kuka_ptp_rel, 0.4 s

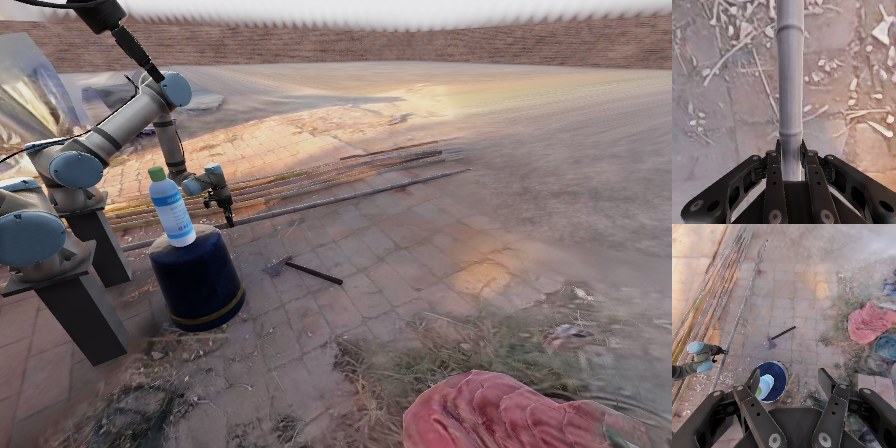R joints -72 -54 -111 -79 84 15, 368 -250 790, 48 2 -88, 4 -100 -1, 88. L joints -64 -153 -116 3 86 -143, 511 292 73, 6 -1 -100, 18 98 0, 28. Camera 353 -1073 848, 43 74 -52, 86 -50 0

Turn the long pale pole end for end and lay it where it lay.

R: GRIP(87.6)
L: PTP_REL {A1 -0.03, A2 0.68, A3 -0.25, A4 -0.41, A5 0.00, A6 -0.03}
L: GRIP(0.4)
